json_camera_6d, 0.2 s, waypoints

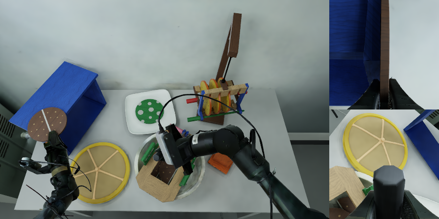R -10 131 649, -73 28 62, -36 -93 1, 20. L -396 92 788, -41 -78 47, -3 -51 -86, 6. Camera 944, -2 -51 -86
{"right": {"position": [-0.010, 0.131, 0.649], "rotation": [-0.582, 0.221, -0.782, -0.360, -0.933, 0.005], "gripper": 0.020}, "left": {"position": [-0.396, 0.092, 0.788], "rotation": [-0.911, 0.366, -0.189, -0.026, -0.510, -0.860], "gripper": 0.006}}

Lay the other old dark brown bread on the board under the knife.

{"right": {"position": [-0.010, 0.131, 0.649], "rotation": [-0.582, 0.221, -0.782, -0.360, -0.933, 0.005], "gripper": 0.000}, "left": {"position": [-0.393, 0.091, 0.780], "rotation": [-0.912, 0.363, -0.192, -0.025, -0.516, -0.856], "gripper": 0.000}}
